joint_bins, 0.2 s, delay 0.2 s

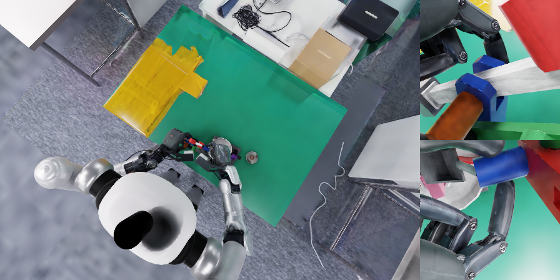R joints -25 -16 49 -82 20 10 2, 351 -9 141, -14 70 -70, 95 28 10, 17, tips 69 131 57, 54 125 141, 33 96 74, 11 104 76, -12 113 68. L joints 9 -2 -27 -99 -63 2 22, 330 88 113, 37 -45 -81, -92 -6 -39, 32, tips 48 -126 90, 3 -137 149, -10 -96 73, -31 -98 75, -50 -97 68. Camera 291 -68 1117, 11 7 -99, 59 -80 1

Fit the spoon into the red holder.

128 128 128 128 128 128 128 92 134 126 132 129 132 130 128 128 128 128 128 128 128 128 128 128 128 128 128 128 128 128 45 128 128 128 128 128 128 128 128 128 128 128 128 128 128 128
